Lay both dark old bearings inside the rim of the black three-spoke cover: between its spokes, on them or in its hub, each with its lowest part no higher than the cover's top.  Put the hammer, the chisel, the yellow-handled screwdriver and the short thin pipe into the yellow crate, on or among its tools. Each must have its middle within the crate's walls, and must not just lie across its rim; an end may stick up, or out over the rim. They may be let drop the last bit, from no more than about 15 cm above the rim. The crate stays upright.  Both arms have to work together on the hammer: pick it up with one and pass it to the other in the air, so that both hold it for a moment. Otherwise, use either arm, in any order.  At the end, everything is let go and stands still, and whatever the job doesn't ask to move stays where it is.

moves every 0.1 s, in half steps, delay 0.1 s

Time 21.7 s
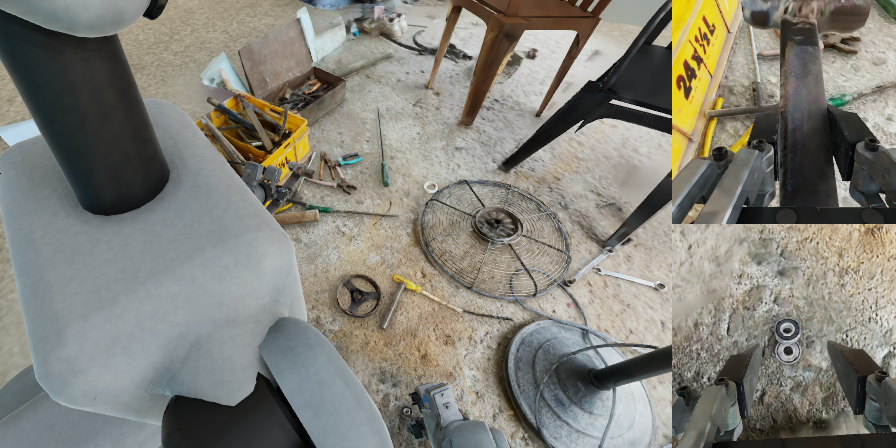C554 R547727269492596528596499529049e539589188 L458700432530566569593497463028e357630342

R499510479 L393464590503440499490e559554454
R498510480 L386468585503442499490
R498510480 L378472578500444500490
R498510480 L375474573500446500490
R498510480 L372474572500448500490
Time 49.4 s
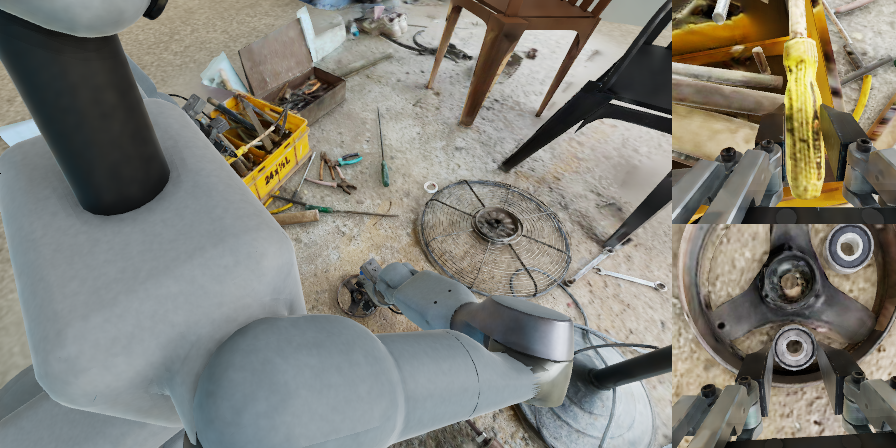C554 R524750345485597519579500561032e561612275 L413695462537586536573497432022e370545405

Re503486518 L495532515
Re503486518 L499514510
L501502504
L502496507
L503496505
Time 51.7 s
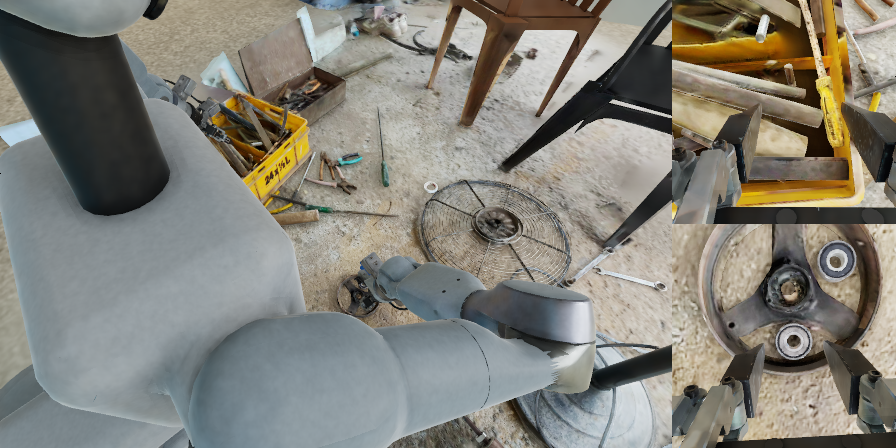C554 R524741345486597519580500561044e565602276 L408678466531584544583498444055e371532399

R499388483 L478438497506464496500
R498400472e528412471 L487460496504474495500
R498418466e522414478 L488472498503482497500
R501444465 L497486497501492498500
R502464473 L501494498
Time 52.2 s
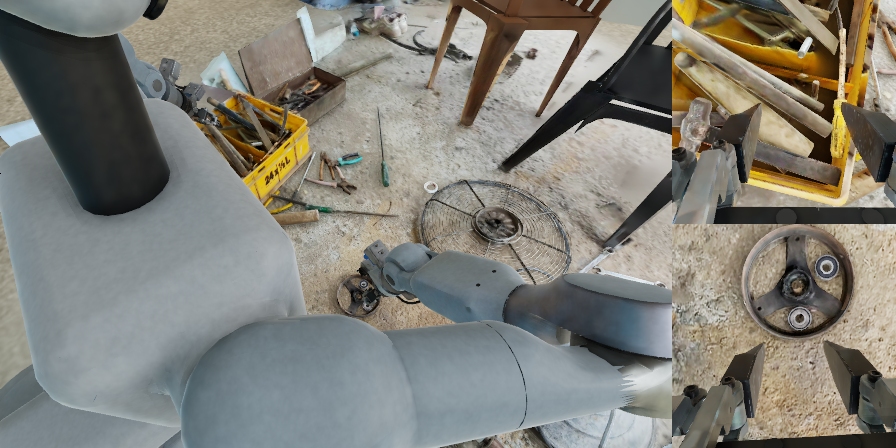C554 R525718339486597519580500561044e571585269 L402665467521582554594498467055e371522391

R498482487e503470503
R501494496e500480513
hold
hold
hold
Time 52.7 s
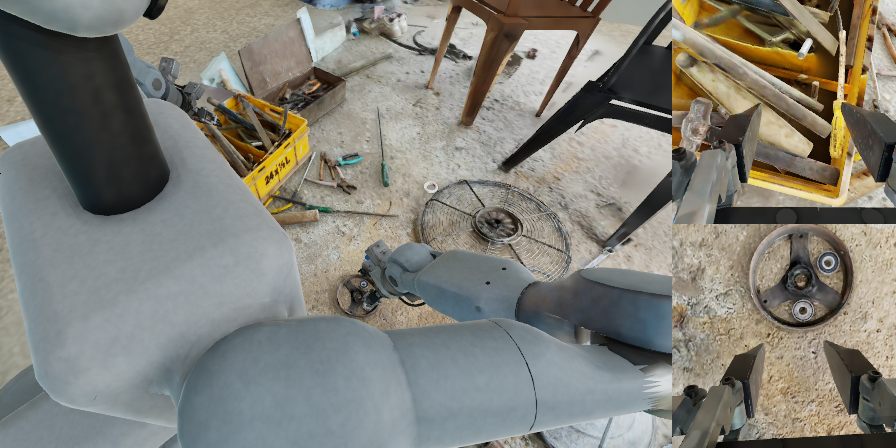C554 R525715337486597519580500561044e572579268 L402665467521582554595497468055e371522390

hold
hold
hold
hold
hold
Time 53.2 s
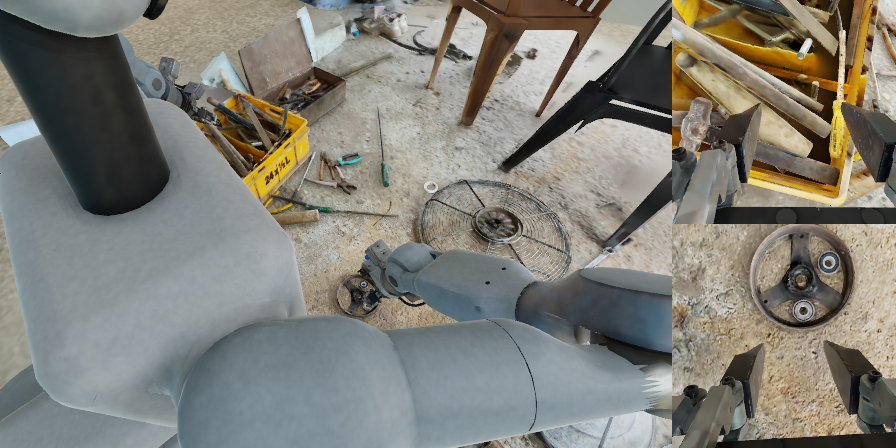C554 R524715337486597519579500561044e572579268 L402665467521582554595497468055e371522390

hold
hold
hold
hold
hold
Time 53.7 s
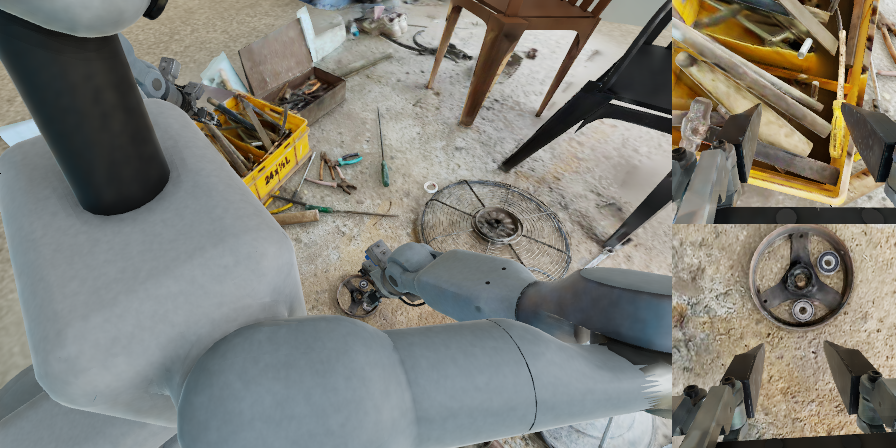C554 R525715337486597519580500561044e572579268 L402665467521582554595497468055e371522390

done
